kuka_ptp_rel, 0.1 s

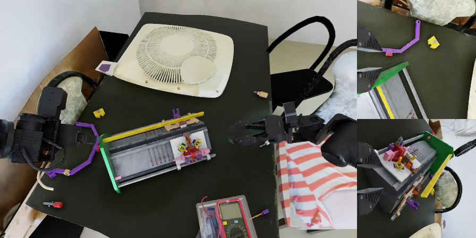R joints -41 -68 59 -94 -54 -2 48, 494 -163 115, 24 87 -42, 96 -26 0, 36. L joints -121 74 -112 -105 129 60 41, 499 332 184, 44 -2 -90, -20 -98 -8, 29. Camera 142 78 750, 57 -8 -82, -13 -99 0

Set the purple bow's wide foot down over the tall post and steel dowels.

R: GRIP(37.0)
L: PTP_REL {A1 1.11, A2 0.35, A3 -0.34, A4 0.14, A5 -4.01, A6 -0.39, A7 -3.43}
L: GRIP(29.7)
